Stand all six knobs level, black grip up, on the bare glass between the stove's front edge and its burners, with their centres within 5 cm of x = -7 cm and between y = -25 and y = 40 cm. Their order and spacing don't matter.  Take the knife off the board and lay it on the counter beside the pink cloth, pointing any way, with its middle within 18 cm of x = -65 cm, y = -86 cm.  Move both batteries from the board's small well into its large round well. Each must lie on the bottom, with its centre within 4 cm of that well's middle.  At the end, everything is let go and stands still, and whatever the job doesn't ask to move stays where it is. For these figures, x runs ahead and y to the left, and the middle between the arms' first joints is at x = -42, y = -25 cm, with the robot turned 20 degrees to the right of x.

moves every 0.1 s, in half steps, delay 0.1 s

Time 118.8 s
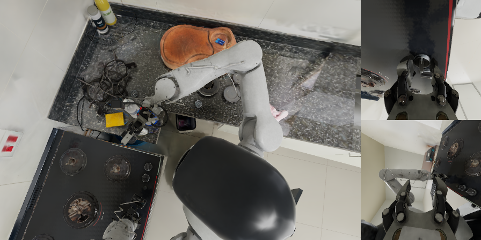C578 R447668265439508422485596522054e558647341 L442756178500600500587500451038e452614174

L500504503
L501504502
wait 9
L500502503500500500518
L500502503500500500518
L501502502501500502512
hold
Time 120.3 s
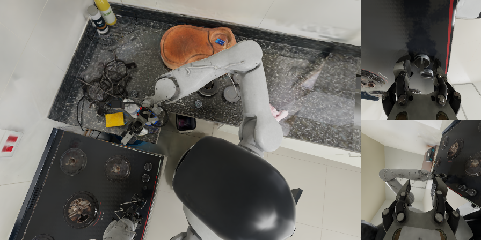C578 R447668265439508422485596522054e558647341 L442756178500600500587500451053e452614174

L504500499
hold
hold
L500454503
L499410506502500499500
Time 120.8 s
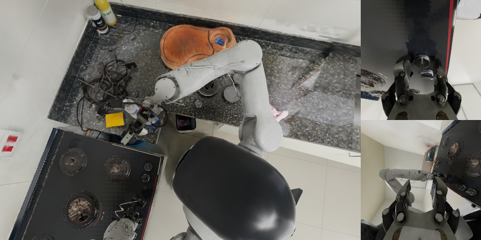C578 R447668265439508422485596522054e558647341 L442755178500600500587499451054e453612173

L492404533516502498500
L492418553526502495500
L495426564531502492500
L492430569534504489500
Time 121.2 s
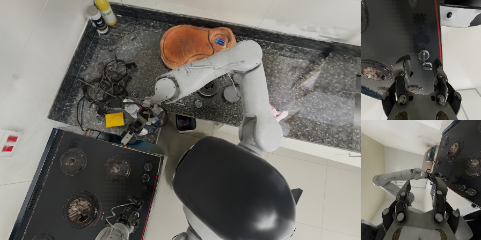C578 R447668265439508422485596522054e558647341 L443738185506599512586501449054e466601168

L490432570536504488500
L490432570534504489500
L493432570536504491500
L494430572537504490500
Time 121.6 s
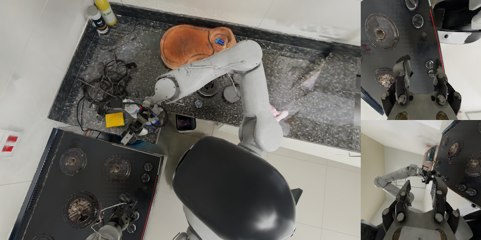C578 R447668265439508422485596522054e558647341 L443724200517592536585505448054e472599159

L494430572536504488500
L494432572534504489500
L496432571534504489500
L497430572536506488500
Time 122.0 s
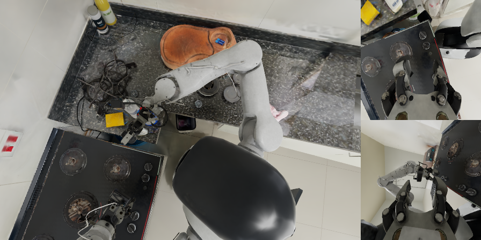C578 R447668265439508422485596522054e558647341 L443710214526578557584510447054e472601151

L497430572536506488500
L497432570536504488500
L497432570536504488500
L500434570535504486500
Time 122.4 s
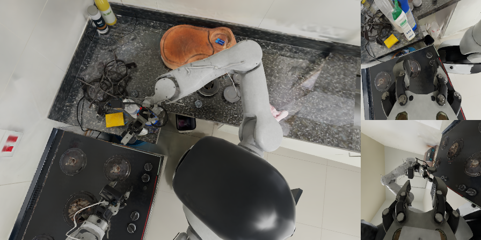C578 R447668265439508422485596522054e558647341 L443695229535557574584516448054e468606146

L500434570535504486500
L499432568535506486500
L499432568536506488500
L500434570536504488500
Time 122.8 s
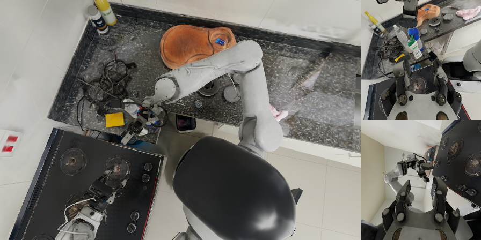C578 R447668265439508422485596522054e558647341 L444681243542533584584521450054e461612146

L502434569535504486500
L500434567533506488500
L500462540520504493500
L500492513
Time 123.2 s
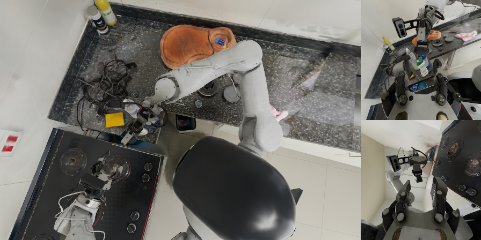C578 R447668265439508422485596522054e558647341 L444668256547509588585524453054e454617150

hold
hold
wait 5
R483496520500510497500e502492499
R442486573498532491500e504474492
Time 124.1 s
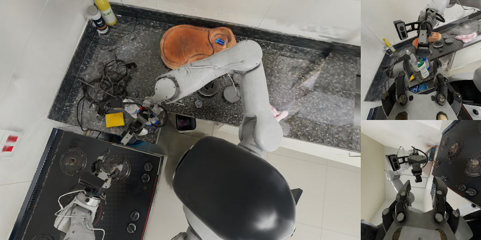C578 R446668266438509422486596522054e558646340 L444667257547507588585525453054e453617150

R404470642496556485500e506452485
R395454694498572484500e512438479
R415438716499576488500e516434475
R448434694500566493500e518442477
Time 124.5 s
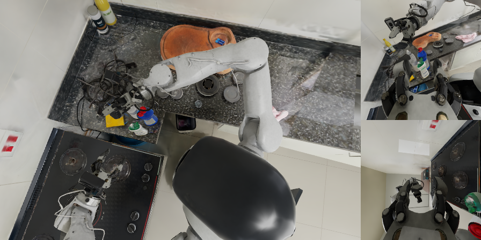C578 R428662297412515454506598520054e560638338 L444667257547507588585525453054e453617150

R477452630499542496500e512462483
R494476552502516499500e507484492
R498496511
hold
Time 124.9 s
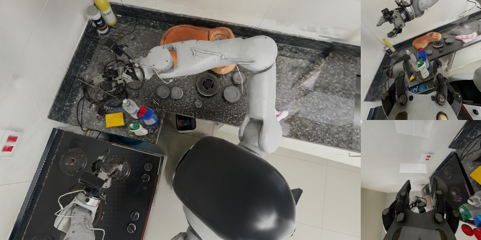C578 R423654319404517478514598517054e562631335 L444667257547507588585525453054e453617150

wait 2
R494520509498504494500e492500499
R483578530495512476500e472500493
R478654557490522453500e444500485
R485710576488530437500e420504477
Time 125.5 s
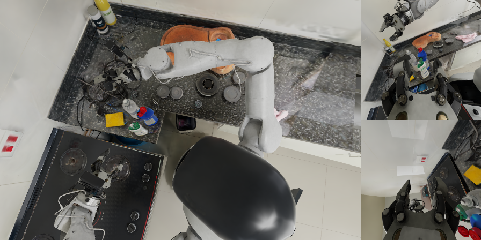C578 R421665323406529483527595513054e557631334 L444667257547507588585525453054e453617150

R504736585490534427500e405512466
R528736581492536423500e396520458
R545708566495534426500e396528451
R550670547498530434500e401534444
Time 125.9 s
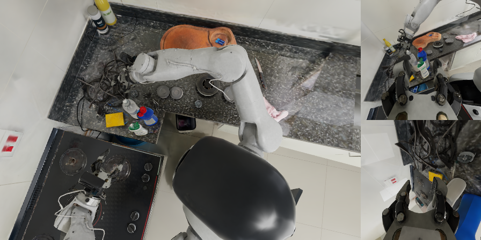C578 R424711339431573499572569493054e539633326 L444667257547507588585525453054e453617150

R543628528501526444500e412538443
R533590510500520457500e428536447
R519558498501512472500e448530457
R510532497502506483500e470518473
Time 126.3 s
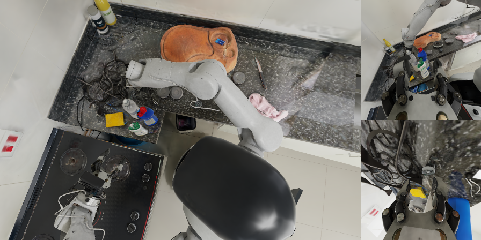C578 R432735343463593507590538477054e523640316 L444667257547507588585525453054e453617150

R504512499502502493500e489508488
hold
hold
hold
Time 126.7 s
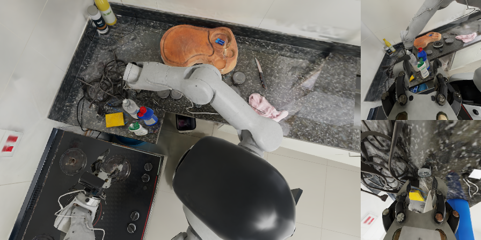C578 R433738343468594509591533476054e519642313 L444667257547507588585525453054e453617150

hold
R500514500
R497526500
R497532500
R497530500
R497528500
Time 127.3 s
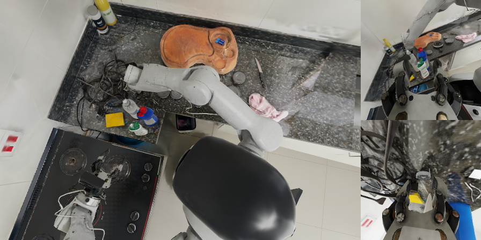C578 R433742343468594509591533476054e518645313 L444667257547507588585525453054e453617150

R496526501
R496524501
R497522500
R499512498
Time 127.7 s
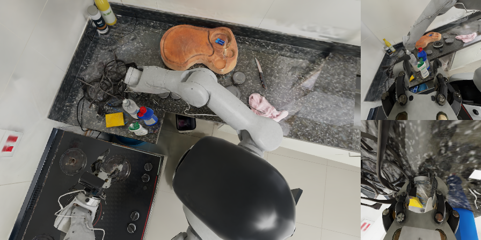C578 R432747343468594509591533476054e517649313 L444667257547507588585525453054e453617150

R500504500
R498500501500500500472
R500500500500500500472
R499500498500498500483
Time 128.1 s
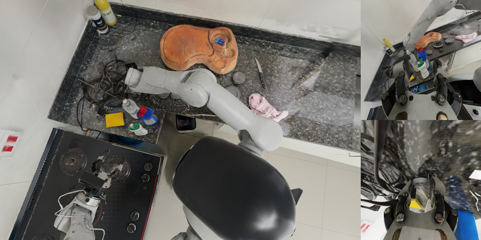C578 R432748343468594509591533476042e517650313 L444667257547507588585525453054e453617150

R500500497500498500486
R500500500498500501486
R500500500500500500486
R503490500
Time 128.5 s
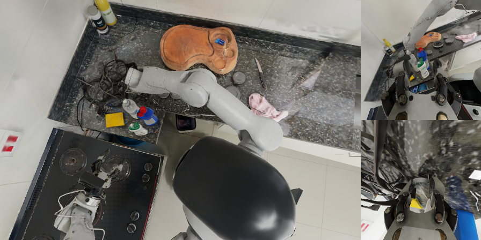C578 R432748343468594509591533477041e517649313 L444667257547507588585525453054e453617150

R504478499
R503468500
R503466500
R504468499
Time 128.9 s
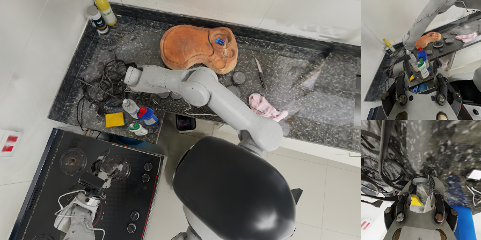C578 R432744343468594509592533477041e518646313 L444667257547507588585525453054e453617150

R504470499
R501482502
R498492501
hold
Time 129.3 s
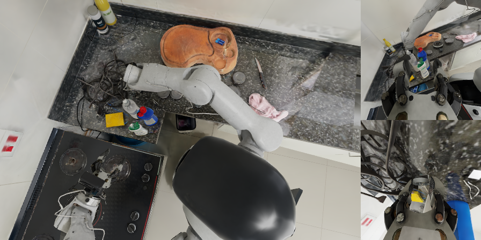C578 R433740343468594509592533477041e519643313 L444667257547507588585525453054e453617150

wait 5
R504498509e504498505
R511496532501494504490e511496512
R523494560506488508490e521492522
R546496581508484507490e530488530
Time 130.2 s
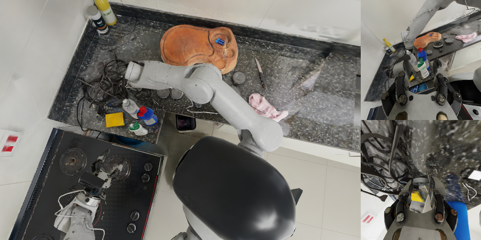C578 R434739347465593508591536481041e521642315 L444667257547507588585525453054e453617150

R565498584504478502490e536488535
R584502579502474499490e539490536
R596508565499474496490e540488533
R600514547497476490490e536490528
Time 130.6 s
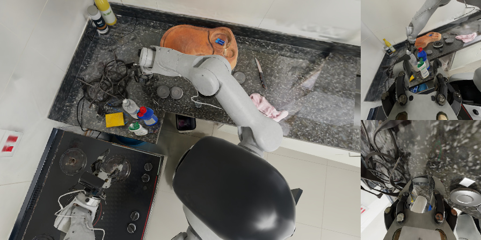C578 R447738362462592504592538498041e528640321 L444667257547507588585525453054e453617150

R587512532496480491490e530494523
R556508518496488495490e518496514
R526504508e506498505
R506502498
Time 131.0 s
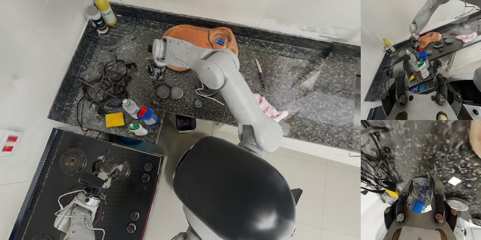C578 R461740368466594497594534509041e533639325 L444667257547507588585525453054e453617150

hold
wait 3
R500514500
R500524500
R500532500
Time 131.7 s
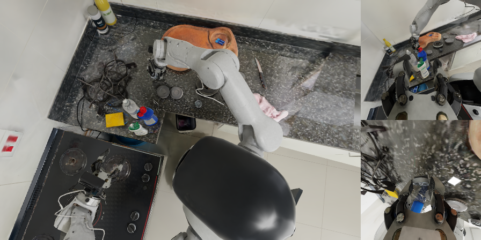C578 R462742368466594497594534509041e533639326 L444667257547507588585525453054e453617150

R500530500
R500528500
R498518501
R498508501
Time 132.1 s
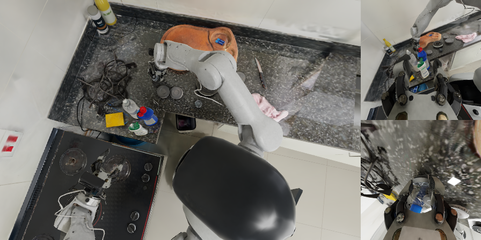C578 R462747368467594497594533509041e532643326 L444667257547507588585525453054e453617150

hold
R498500501500500500514
R498500501500500500514
R500502500500500500510
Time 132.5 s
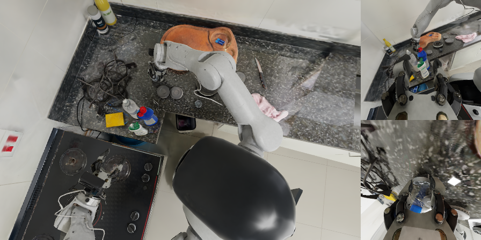C578 R462748368467594497594533509048e531643326 L444667257547507588585525453054e453617150

hold
hold
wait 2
R503488500
R504476502
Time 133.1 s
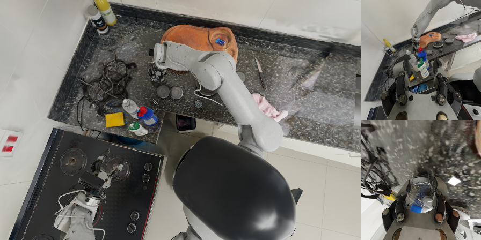C578 R462748368467594497594533509054e532643326 L444667257547507588585525453054e453617150

R505468504
R507468502
R506470501
R504468502
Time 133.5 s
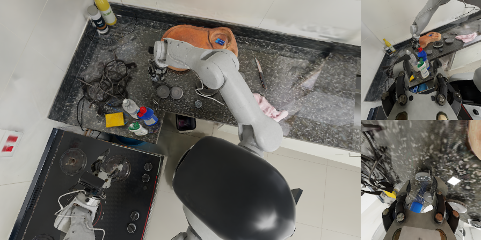C578 R463742368467594497594533509054e533639326 L444667257547507588585525453054e453617150

R504468502
R504480502
R503492500
hold
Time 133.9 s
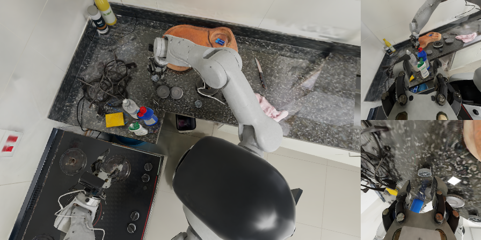C578 R463738368467594497594534509054e534636325 L444667257547507588585525453054e453617150

hold
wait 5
R500502500503498498500e498500497
R499510498512496496500e489494488
R494520495524490495500e478488474
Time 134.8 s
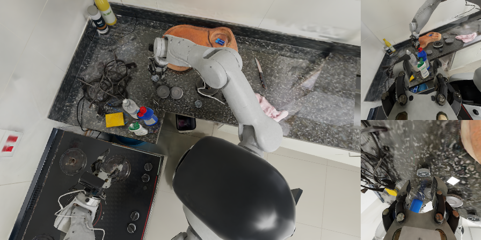C578 R464738368468595499594532511054e534636324 L444667257547507588585525453054e453617150

R493526490534486492500e470484463
R496524491541482492500e464480452
R497518490544478492500e462478443
R501508492548478491500e463478438
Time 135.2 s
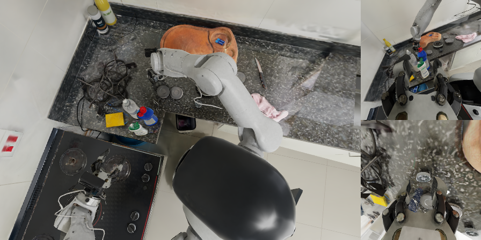C578 R462742368471593521593523528054e528632316 L444667257547507588585525453054e453617150

R502498493549478496500e466480435
R502490493546478498500e469482436
R509484496543482498500e473486440
R506480495534484499500e479490448
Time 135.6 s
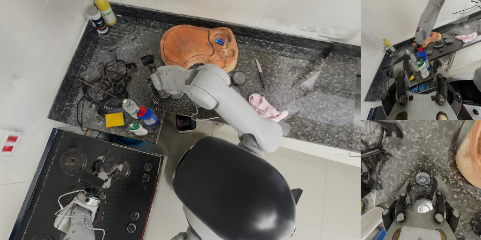C578 R462741367467582547588508547054e521628304 L444667257547507588585525453054e453617150

R505482494526486501500e484494459
R503486498517492500500e491496474
R503496498506496498500e497498490
hold
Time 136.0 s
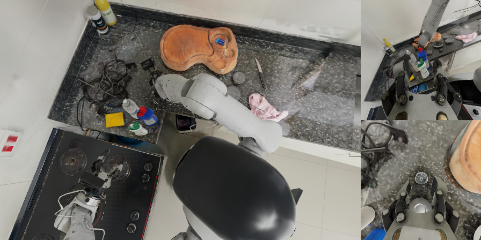C578 R463738366463574557584500554054e519627297 L444667257547507588585525453054e453617150

hold
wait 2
R495510504
R495522506
R494530509
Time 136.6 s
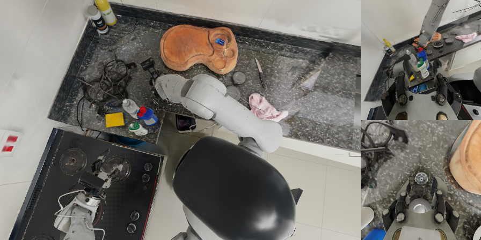C578 R463740367463574557584500554054e518628297 L444667257547507588585525453054e453617150

R494530509e502522533
R494528509e504522535
R493530508
R493528508
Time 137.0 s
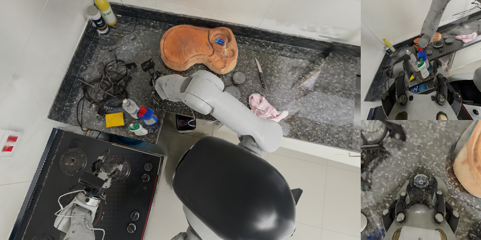C578 R462745368463573557584500555054e518632302 L444667257547507588585525453054e453617150

R496518505
R498506504
R498500504
R498500504501502502472
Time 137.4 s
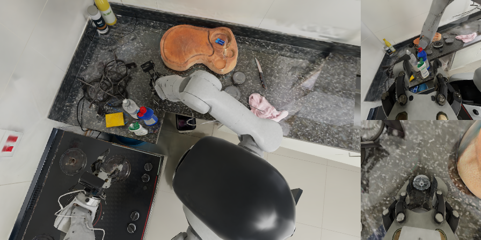C578 R461748369463574557584500555054e517635303 L444667257547507588585525453054e453617150

R500500503501502502472
R501502502500500500483
R500502500500500500485
R500502500500500500485
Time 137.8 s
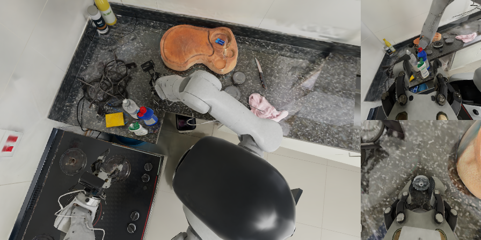C578 R461748369463573557584500554042e517635303 L444667257547507588585525453054e453617150

R500502500500500500485
R503490498
R505478494
R504470492e517472502
R503468490e518472501
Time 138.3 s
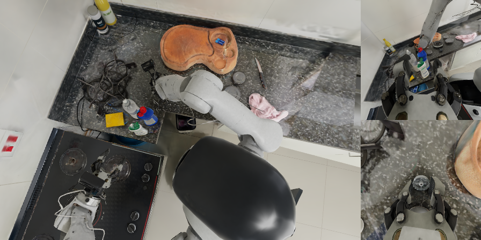C578 R462746369463573557584500554042e518633303 L444667257547507588585525453054e453617150

R504468492
R504468492
R504470492
R503470490
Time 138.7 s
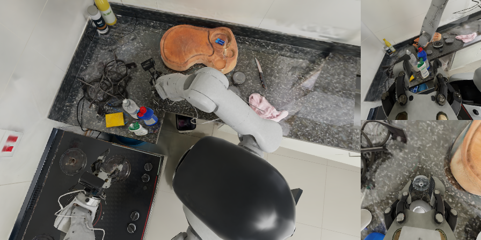C578 R463740367463573557584500554042e521628302 L444667257547507588585525453054e453617150

R501480494
R498492497
hold
hold
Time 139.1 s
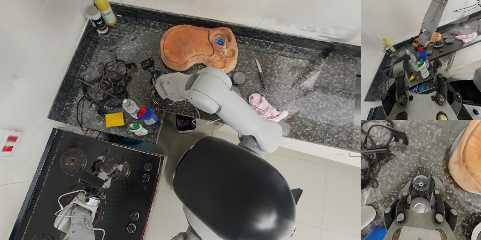C578 R463737366463573557584500554042e522625301 L444667257547507588585525453054e453617150

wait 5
R499498498497500502490e504498505
R490494493486498505490e516492518
R478484487476496511490e534484535
R462466483468492517490e552478549
R456446478461488522490e567476560
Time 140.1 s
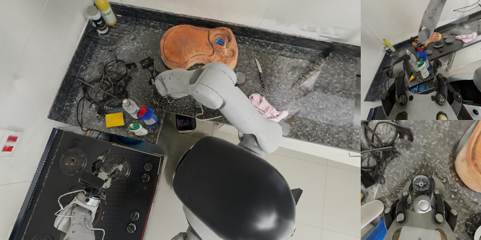C578 R461736363459578546582510556042e527623306 L444667257547507588585525453054e453617150

R455422476459484526490e582478563
R458400477459480528490e594482565
R468380481461476532490e602490563
R485368486466472531490e607498560
